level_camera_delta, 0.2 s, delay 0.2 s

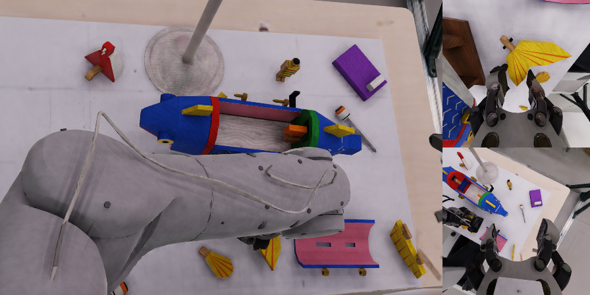R 513 594 242, -40 71 58, 83 0 56, 89. L 265 816 122, 0 100 0, 12 0 -99, 36. Camera 852, 26 92 28, 96 -27 0

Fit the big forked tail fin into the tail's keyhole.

R500500500500500500501 L499499502500500500464
